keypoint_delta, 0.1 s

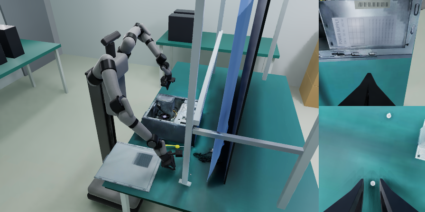R 88 1128 981, 52 85 -5, -9 -1 -100, 21. L 65 937 1615, -2 100 0, -94 -2 35, 0. Camera 1153, 0 56 83, 100 0 0

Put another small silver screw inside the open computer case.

R499504500500500505499500496 L500500500500500500500500500
